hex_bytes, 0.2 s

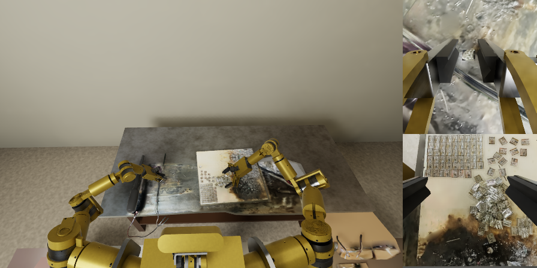R 154 1126 581, -53 85 -5, -9 0 100, 89. L -255 1238 660, 42 87 27, 53 0 -85, 24. Camera 1255, 1 76 65, 100 -1 0

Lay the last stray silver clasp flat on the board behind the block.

80080080080080080001081580F7F87EC7FF7EFFFF
